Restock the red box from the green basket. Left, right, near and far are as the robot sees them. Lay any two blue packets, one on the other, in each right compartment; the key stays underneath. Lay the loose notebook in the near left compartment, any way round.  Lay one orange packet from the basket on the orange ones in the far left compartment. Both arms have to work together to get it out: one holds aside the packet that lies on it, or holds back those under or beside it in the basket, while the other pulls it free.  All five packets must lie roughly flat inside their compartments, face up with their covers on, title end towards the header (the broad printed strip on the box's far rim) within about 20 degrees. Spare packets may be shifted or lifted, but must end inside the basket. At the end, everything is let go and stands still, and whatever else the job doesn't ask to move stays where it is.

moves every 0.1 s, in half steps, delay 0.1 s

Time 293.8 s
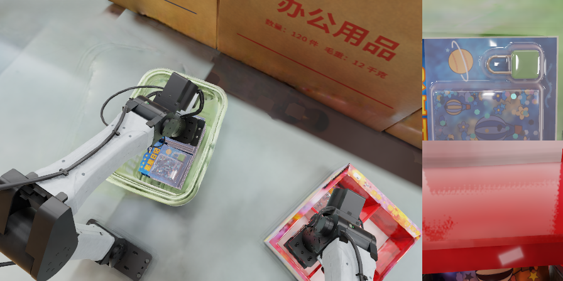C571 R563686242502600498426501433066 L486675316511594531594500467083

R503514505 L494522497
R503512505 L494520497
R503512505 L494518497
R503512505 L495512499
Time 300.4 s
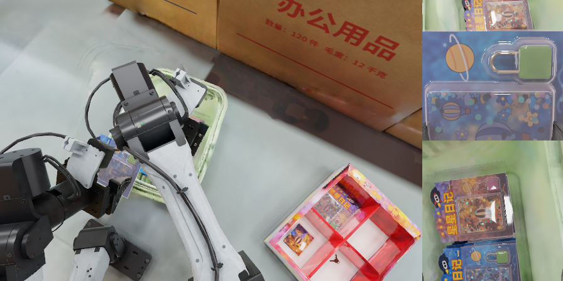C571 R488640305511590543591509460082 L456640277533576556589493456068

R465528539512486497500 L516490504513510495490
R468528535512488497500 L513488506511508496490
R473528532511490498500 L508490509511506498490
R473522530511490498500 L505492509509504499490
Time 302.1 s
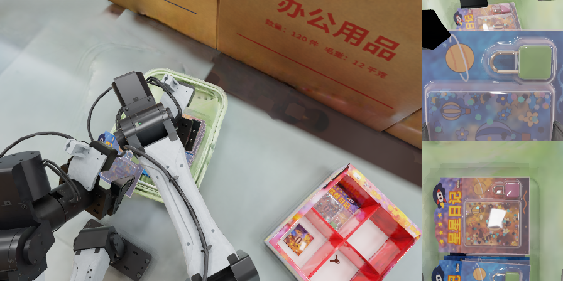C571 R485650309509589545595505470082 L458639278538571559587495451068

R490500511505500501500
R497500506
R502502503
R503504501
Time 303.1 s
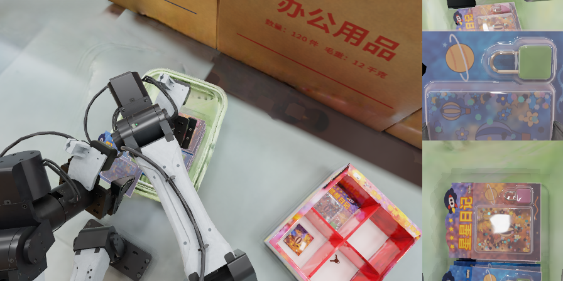C571 R483650311508588547595507471082 L458639278538572559587494451068

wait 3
R506514506
R510530513497502499500
R512548512492504498500
R513554511488504495500
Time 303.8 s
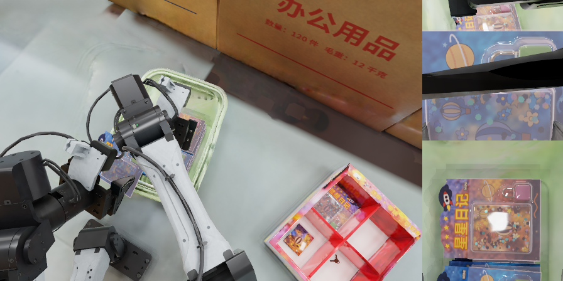C571 R483654311509589546595505471082 L458639278538572558587494451068

R515560514485506495500
R514556515486504496500
R509542520493504500500
R506530522
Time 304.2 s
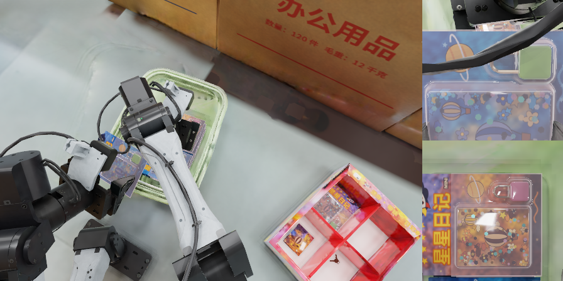C571 R485664312513591539595499469082 L458639278538572558587494451068

R502524522
R497526523
R499532517
R502540511
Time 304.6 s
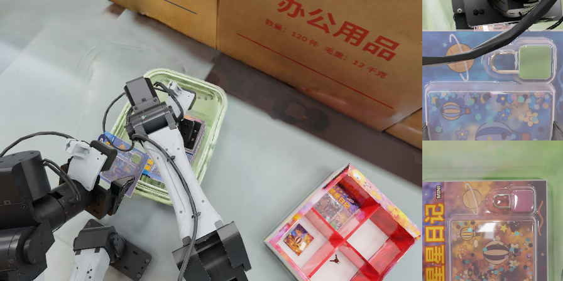C571 R485668315514591539595500468082 L458639278538572558587494451068

R504542507
R503534510
R502522511
R499518510
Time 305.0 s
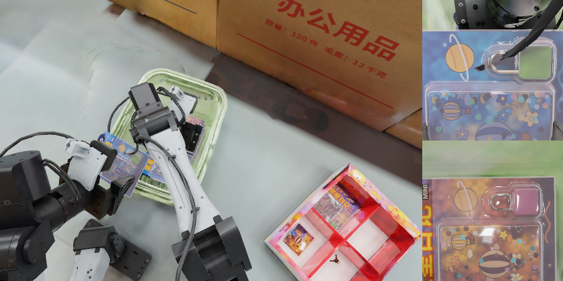C571 R486674315514591539594500467082 L458639278538572559587494451067

R499520505498500501500
R500520504
R503522501
R505522497496500500500
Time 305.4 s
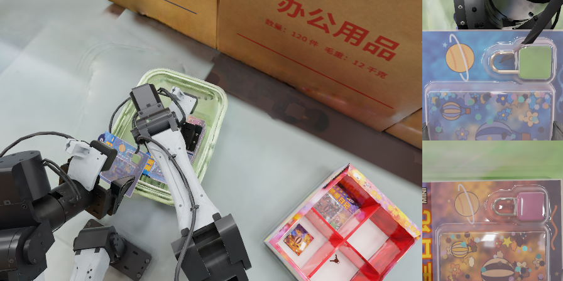C571 R486676316514591539594499467082 L458639278538572559587494451067

R505518497
R503510498
R501506502
R503506501
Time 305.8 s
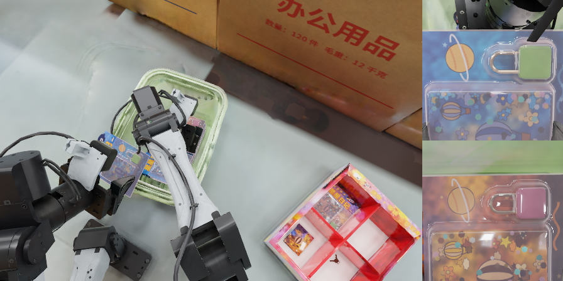C571 R486677315514591538594499467082 L458639278538572559587494451067

R503504501
R503504501
R503504501
R500504500
R499504498
R497504499
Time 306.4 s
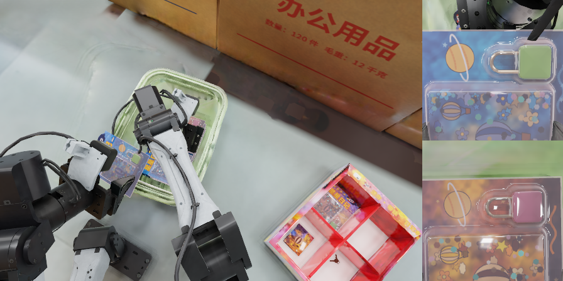C571 R487678315515591538594499466082 L458639278538572559587494451067

hold
hold
hold
hold
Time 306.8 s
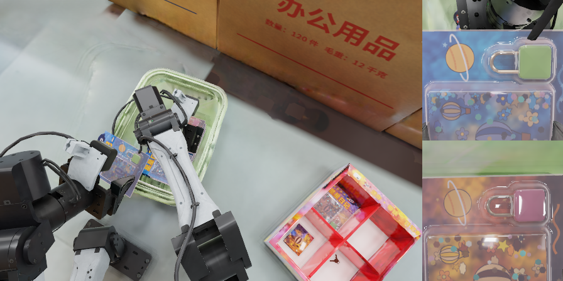C571 R487678315514592537594499467082 L458639278538572559587494451067

R500500500500498500473
R500498500500500500473
R500498500500500500486
R500500500499500498488
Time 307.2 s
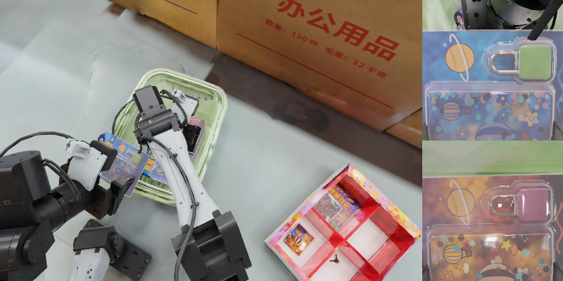C571 R486678315514592537594499467068 L458639278538572559587494451067

R500498500500500500489
R500498500500500500489
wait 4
R506482490495500499490
R511466479489502497490
R512438486492504498490
R515418494498508501490
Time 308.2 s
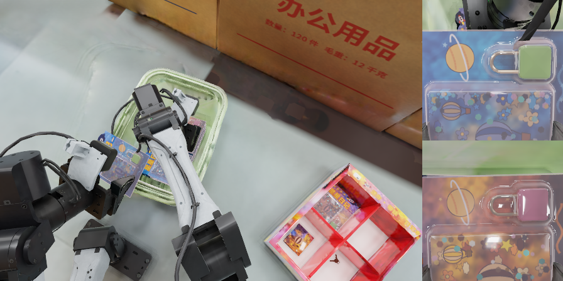C571 R487676314514593535594498467068 L458639278538572559587494451067

R510410494505514501490
R507410489509516504490
R505440485505514501490
R508436482510518501490
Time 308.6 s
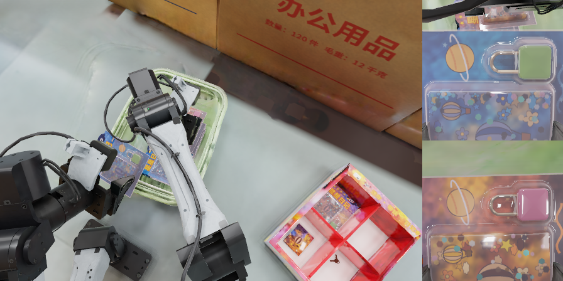C571 R487662315514592537593501463067 L458639278538572559587494451067

R508420479514520501490
R513398474521526504490
R512374470526528505490
R522362462528532509490
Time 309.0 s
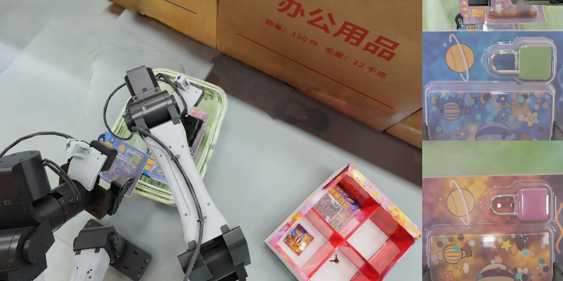C571 R489657312517592536589501455067 L458639278538572559587494451067

R532356460529536510490
R536374463527534510490
R547390465526540513490
R558404464525544515490
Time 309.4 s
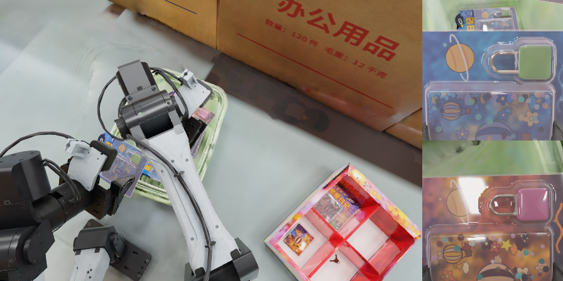C571 R492643308518589542583509444067 L458639278538572559587494451067

R569422464525548518490
R583438463523552519490
R587454467520554518490 L500494519496486505490
R585466471520554518490 L500486539493472509490
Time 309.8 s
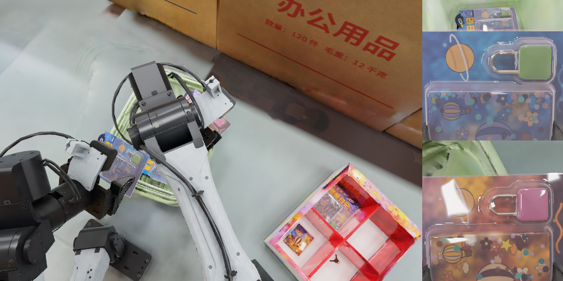C571 R501636301521588542568517429067 L458639278537572558587495451067

R580478471519552517490 L520476558491472512490
R578486468516548516490 L525470574490466515490
R557480478517536513490 L514474566495466512490
R552480481517534513490 L519484568494470510490
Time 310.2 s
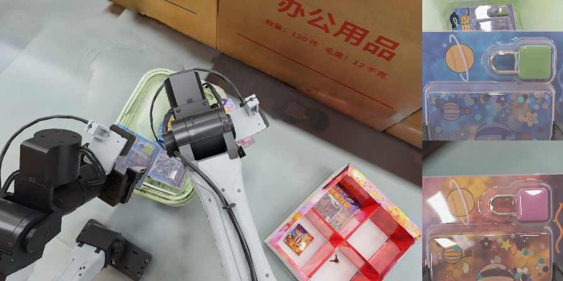C571 R515638295526589537548521415067 L465636283531580552587497452067

R547482481517532513490 L526492564494474510490
R549488476514532512490 L540492560494484510490
R558490473514536512490 L548504565495488508490
R562490471515538514490 L544518567492486507490
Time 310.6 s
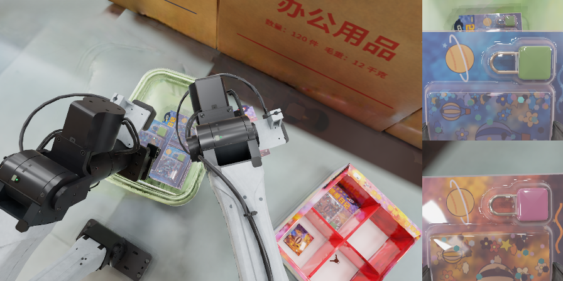C571 R523640292528590534534524409067 L471636292522585547591500458067

R552490474515534514490 L535516556496488505490
R555492472515536514490 L535522556497490502490
R560496472515538514490 L534532557498490501490
R547494477514532512490 L524526544498492501490
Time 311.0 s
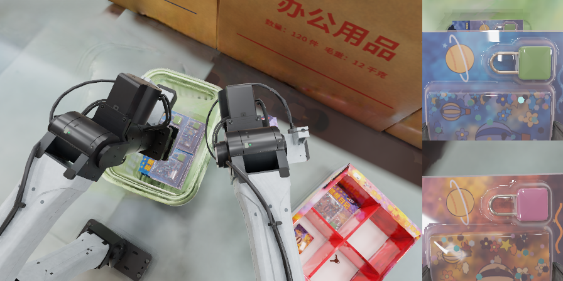C571 R533642288529591530516527405067 L478642301517590541592500461067

R553494476514534512490 L520534542498492501490
R556498474514536512490 L517536541500492500490
R543496475513530511490 L513528534502492499490
R553498471513534511490 L514540531498492501490
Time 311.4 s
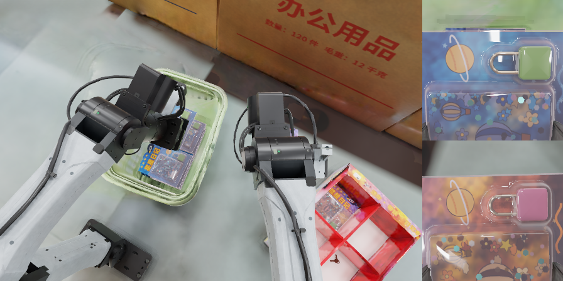C571 R542645284529592526498528404067 L481648307515591538593500463067

R555498472514536512490 L512548528497494502490
R543496475513528511490 L508544521498494504490
R552498474512532509490 L507550519496494505490
R555502472513536511490 L506548518495494503490
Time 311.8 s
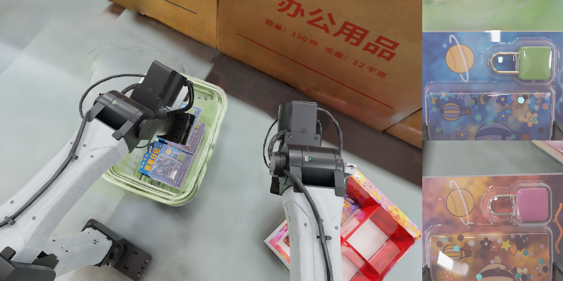C571 R552648279528593522480528406067 L484653311514592537593500464067

R541498476514528508490 L502540515496494505490
R548500472511532507490 L503544512494494506490
R551500472512534509490 L503544512494494506490
R557504471512536509490 L501544513494494506490
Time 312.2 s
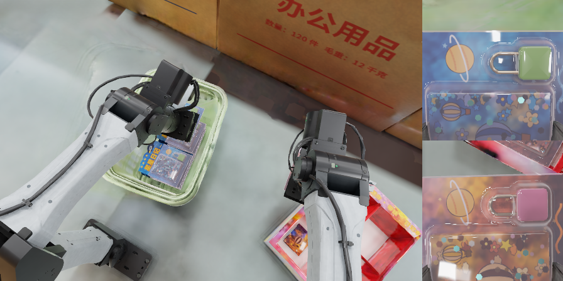C571 R561651275527595518463528411067 L485659314513593534594500466067

R563508465512540509490 L500544512494494506490
R558508468510536508490 L498536508496496505490
R551506472511534507490 L496532505496496505490
R546504475511530507490 L494526501496496505490
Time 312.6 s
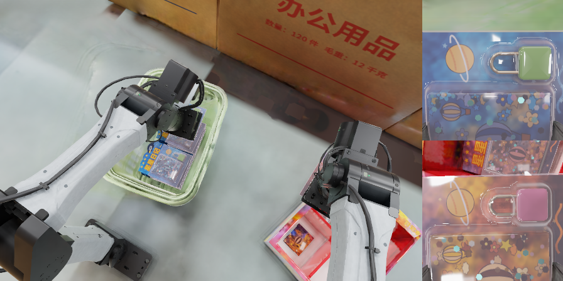C571 R572654270526596515445527421067 L487663316512594533594500466067

R542510477509530507490 L492522498496496505490
R536510479507526508490 L491518496498496504490
R533512481504524507490 L491514496
R521512488503516505490 L491514496
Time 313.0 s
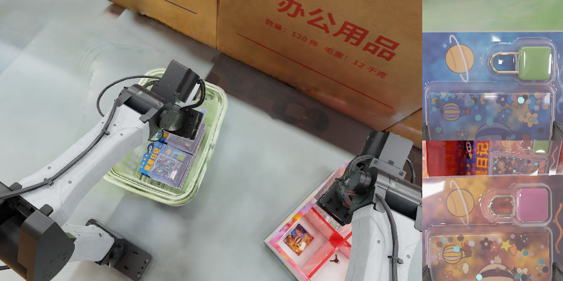C571 R579655266524596514434527430067 L487664316512594532594500466067

R517512490503514505490 L490516494498496504490
R514508492504514502490 L490514494
R515506491504514502490 L492508498
R514506492504512502490 L496502500
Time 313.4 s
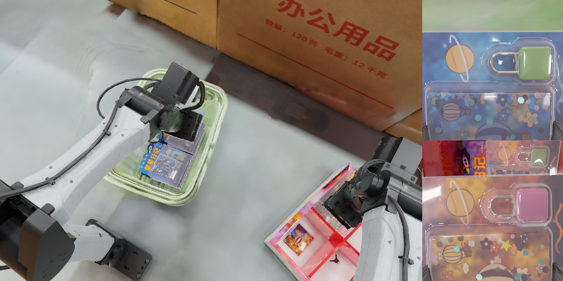C571 R582657264523597512429525434067 L486665315510595531594501467067

R514506492502512503490
R512506493501510502490
R512504493503510501490
R511500496503510501490
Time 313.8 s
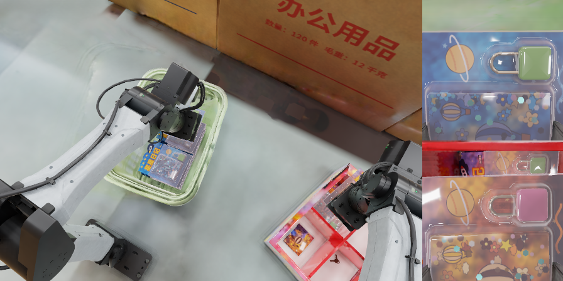C571 R584658263522597511426524437067 L486665315509594531595501468067

R510498497504508500490
R506498499503506498490
R503496501
R501494502
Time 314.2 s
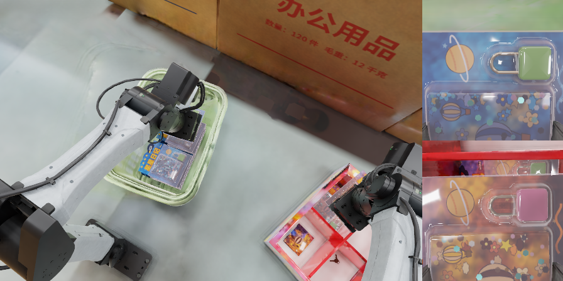C571 R585659263522597511425524438067 L486665315509594532595501468067

R500496500
R500496500
R500496500
R499496498
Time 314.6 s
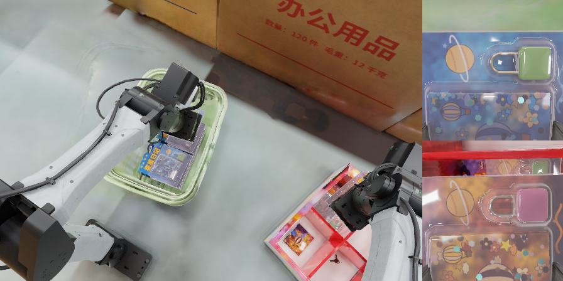C571 R586659263522597511424524439067 L486665315509594532595501468067

R498496497
R498496497
R498496497
R498494497
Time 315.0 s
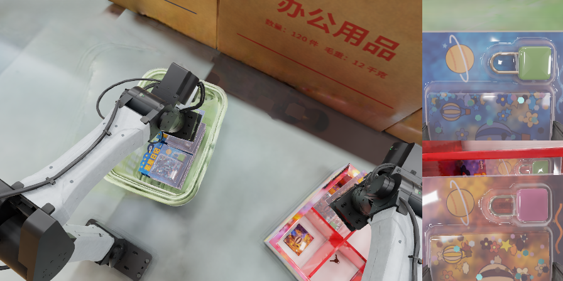C571 R585659263522597511424524440067 L486665315509594532595501468067

R500494496
R501494497
R502496499
hold
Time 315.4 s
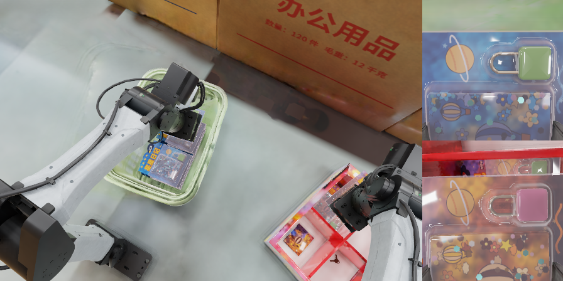C571 R585659263522597512424525440067 L486665315509594532595501468067

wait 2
R498500508509498507490 L503512505502500499490
R495498519516496511490 L507522512505500497490
R496500521521496516490 L506532510
R497502518522496517490 L507534512
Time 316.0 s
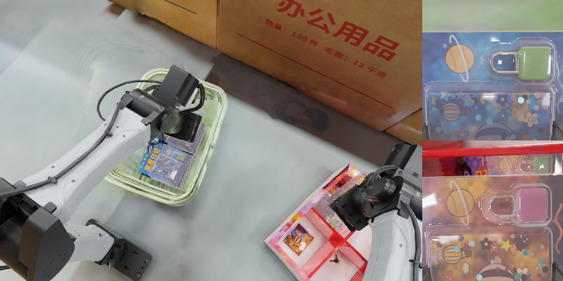C571 R585659263521597514423525441067 L486668315510594532595501468067

R495514512516496516490 L506532510
R495524508513494513490 L506530510
R490536503503494510490 L506526510502500499490
R490540499498492508490 L506524510
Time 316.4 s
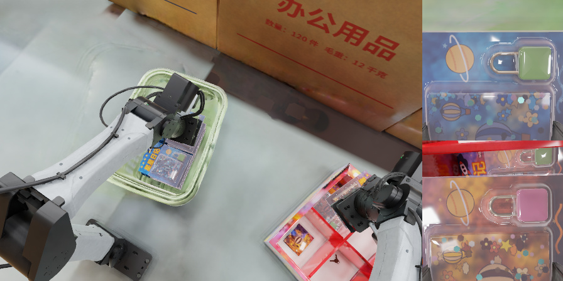C571 R586661263515597519421524443067 L486673315510594532595501468067

R488540495492492507490 L505524509
R486544492489490509490 L503524505
R488546491485490509490 L502520503
R492550491481490511490 L505518504
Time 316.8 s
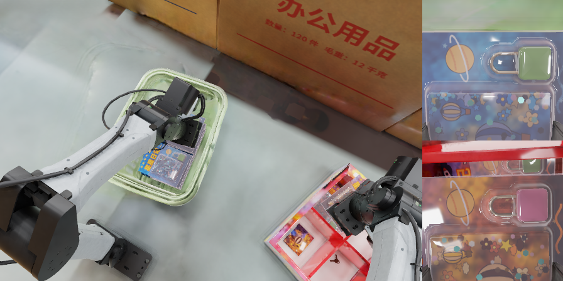C571 R584666261513598517422520441067 L485678315509594532595501468067

R498550492478490510490 L502516503500500500490
R499546494477490509490 L501516502
R501534495479490508490 L501512502
R503524498480490505490 L501508502
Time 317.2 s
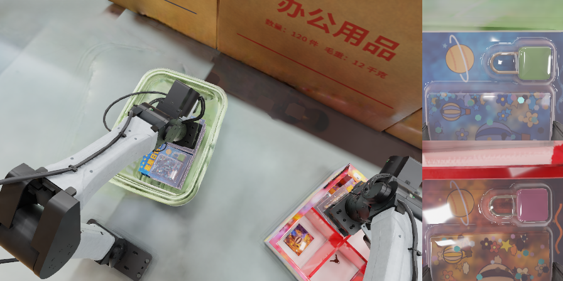C571 R584672261509599509423512438067 L485680315509595531595501468067

R502522499479490503490 L502502503
R501522497477492504490 L502502503
R498524497477492504490 L504502502
R497522495477494504490 L502502503
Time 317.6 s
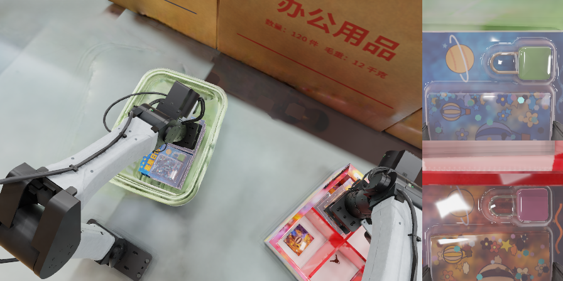C571 R585674261508600503424508435067 L485680315509594532595501468067

R495522496474494504490
R495522496474496504490
R494524497474496504490
R491524493475498505490
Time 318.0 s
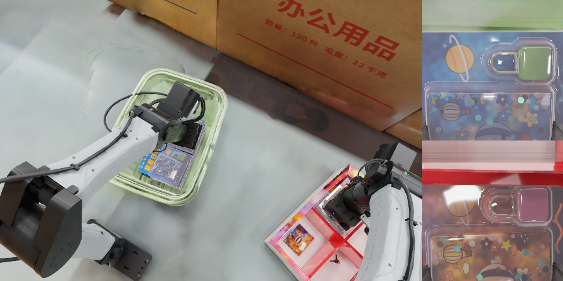C571 R586676262509599494426502433067 L486681315509594532595501468067

R491522493475498505490
R492522495476500503490
R491524496476500503490
R491526496476500503490
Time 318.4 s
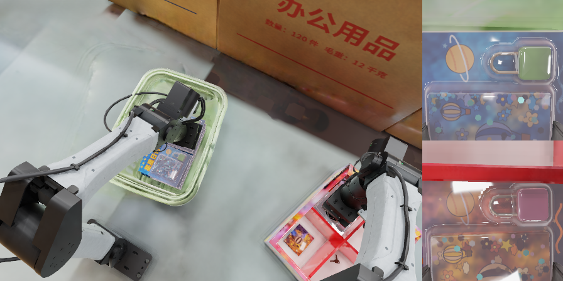C571 R586678262509599486426497432067 L486681315509594532595501468067

R491522493480500505490
R493522492481500504490
R491522493481500504490
R492522498482500506490
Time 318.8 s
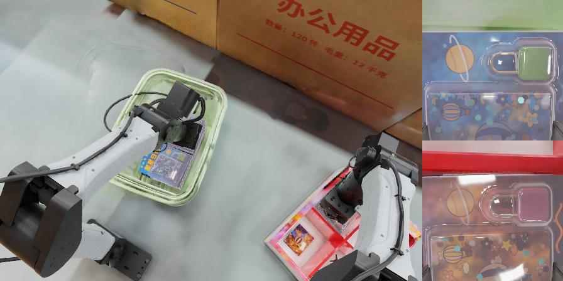C571 R586680263510598481426494433067 L486681315509594532595501468067

R489524502485498506490
R491520501487498505490
R492516498490500503490
R494512497490500503490
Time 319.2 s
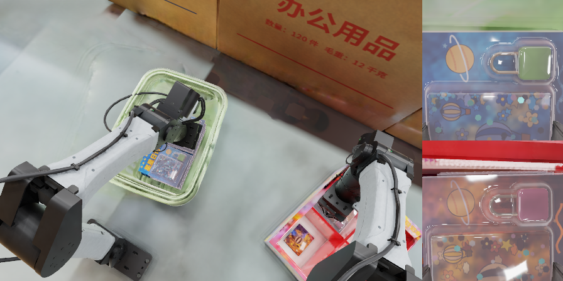C571 R585681263509597478427492432067 L486681315509594532595501468067

R494512497490500503490
R494512497490500503490
R494512497490500503490
R494512497493500504490
R494508494495500503490
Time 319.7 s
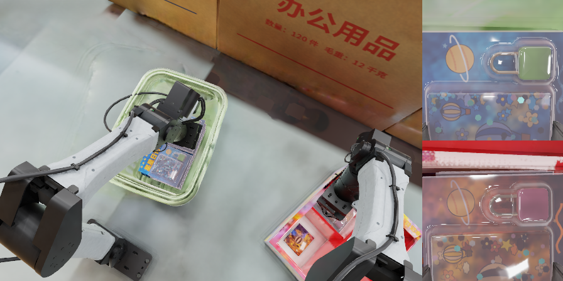C571 R585682263509597476427490432067 L486681315509594532595501468067

R495502496
R496498498
hold
hold
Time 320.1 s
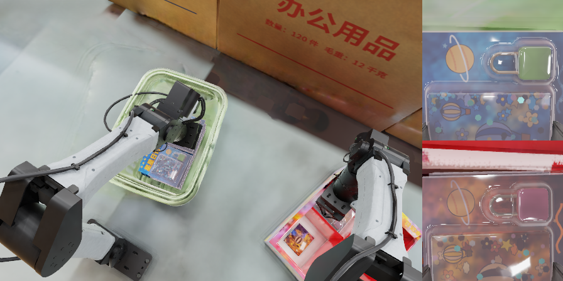C571 R585682263508596474427488433067 L486681315509594532595501468067

hold
hold
hold
R500502500500500500514 L500498500498500501516
R500502500500500500508 L500500500498500501516
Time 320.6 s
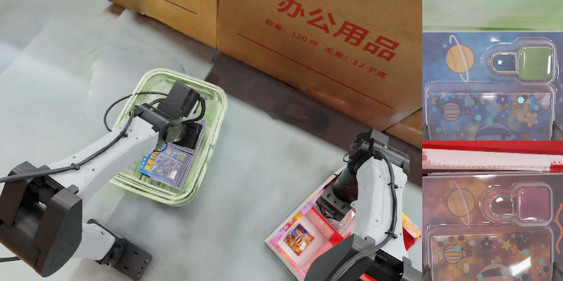C571 R585683263508596474427488433069 L486680315509594532595501468070

R500502500500500500505 L499500498498500501512
L497502495
L497502495
L497502495
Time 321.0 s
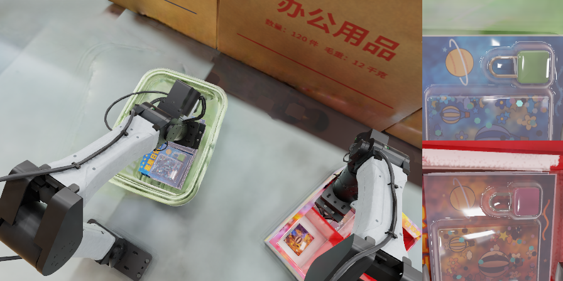C571 R585683263508596474427488433075 L486680316509594532595501468081

hold
hold
hold
R510488489503496505500 L493484488495500503500
R522476478503494510500 L487468478490502506500
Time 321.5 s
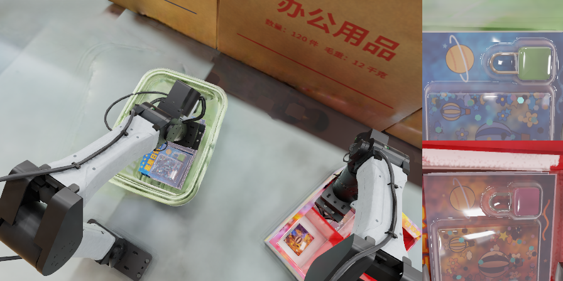C571 R585683263508596474427488433075 L485681315509595530595502468081

R526448473506490510500 L483438480491502505500
R527422470511486510500 L479414484495504503500
R504402484513478506508 L473400486
R479386496515472503508 L469398483
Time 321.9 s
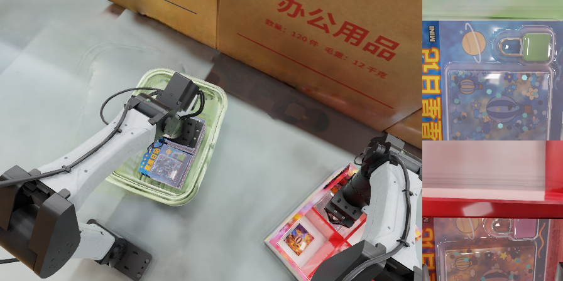C571 R589678259505597475430485430078 L483671314506596527595503469081

R452384510519462500505 L464404479499506503500
R432390519519456500500 L463410477497508502500
R418408523517452501500 L462414476497508502500
R417424521516452500500 L462416478497510502500
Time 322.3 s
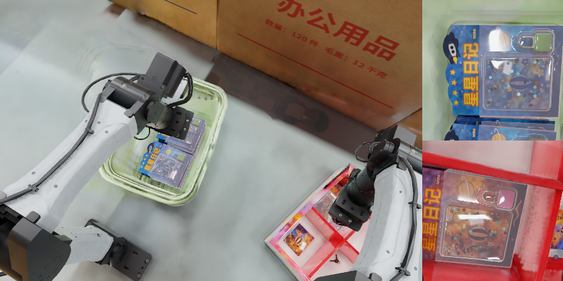C571 R581663262510598483445491417082 L477656314505596528595504469081

R440446512513464502500 L473438479497510499500
R438454509512466500500 L470442481499510498500
R432458507510464501500 L467444483498510497500
R443466506508468502500 L474450487500510496500
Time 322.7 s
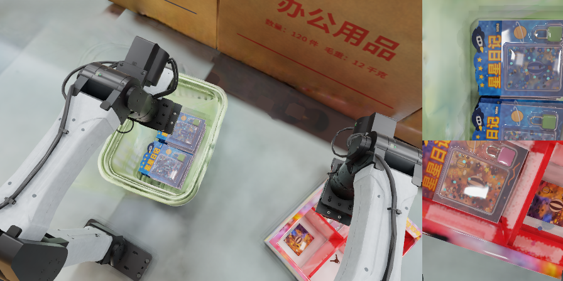C571 R572657265514598489461495408082 L471648313504596527595506468081

R434460511510464501500 L469450491503510494500
R431460508510462501500 L462456490503512494500
R443464506510470501500 L469462491503510494500
R434462506510466501500 L465464495506510494500
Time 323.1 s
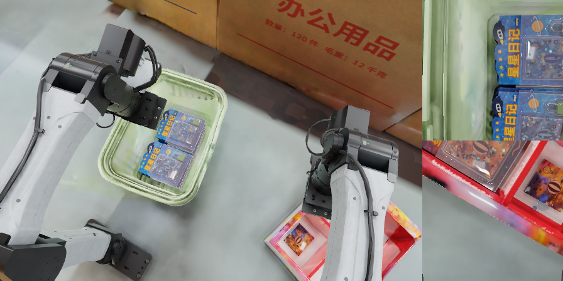C571 R563653268515599494476497403082 L464643314504596527595505468081

R430462507510464501500 L464470494506512494500
R444468503510470501500 L469474495505510492500
R435464508512464500500 L466476497506510494500
R433462509513462502500 L467476499508512493500
